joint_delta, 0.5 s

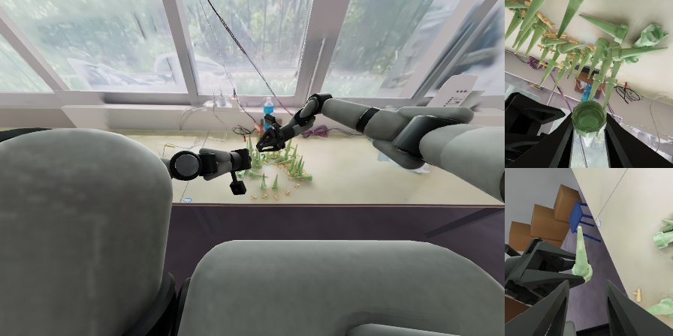R joints -62 24 -51 -68 70 67 -60, 504 27 197, -29 87 -41, 45 -25 -86, 34. L joints -41 79 -62 -144 -85 -2 -31, 459 80 173, 71 -39 -59, 19 91 -37, 28. Torso joints 549. Base. Camera 66 57 531, 70 0 -71, 0 -100 0

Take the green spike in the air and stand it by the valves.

R497483503516491509492499 L457488447521500514510495 B500500500
